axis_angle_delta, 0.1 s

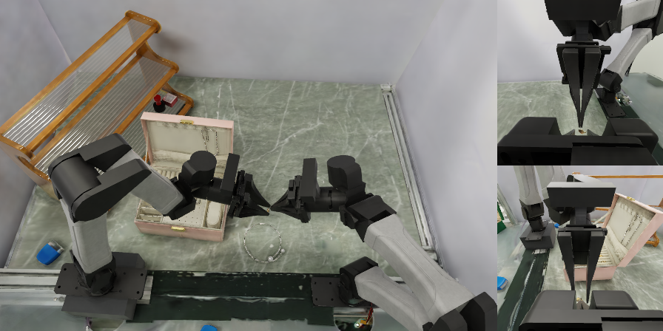R 163 -99 151, 14 91 -38, 99 -16 -1, 0. L 166 -75 139, -15 -98 -15, -99 15 1, 20. Camera -183 -2 922, 52 -3 -85, 1 -100 4

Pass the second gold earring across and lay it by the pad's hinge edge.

right position: 0.0 0.0 0.0; rotation: -0.67 0.13 -0.73 0.1
left position: 0.0 0.0 -0.1; rotation: 0.69 0.71 -0.09 0.7; gripper: 1.5
